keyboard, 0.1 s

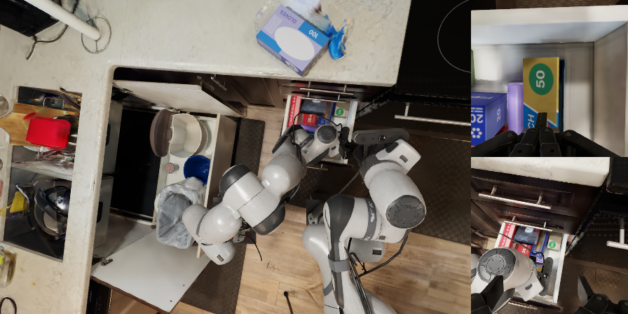R 203 844 46, -1 89 46, 100 0 3, 88. L 136 1284 71, 8 100 0, -18 1 -98, 0. Camera 1775, -24 97 -1, 97 24 0

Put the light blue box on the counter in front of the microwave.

L> d2 f7 s2
